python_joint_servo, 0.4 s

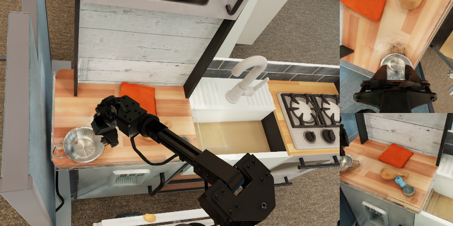R joints 35 9 22 4 50 -81, 264 195 240, 11 14 -98, -90 -40 -16, 33. Camera -14 250 876, 44 -30 -84, -10 -95 29
arm.servo_j([0.614, 0.152, 0.380, 0.074, 0.868, -1.419])
arm.gripper.move(0.033)

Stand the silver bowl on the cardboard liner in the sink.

arm.servo_j([0.517, 0.464, -0.004, 0.206, 1.244, -1.093])
arm.gripper.move(0.032)
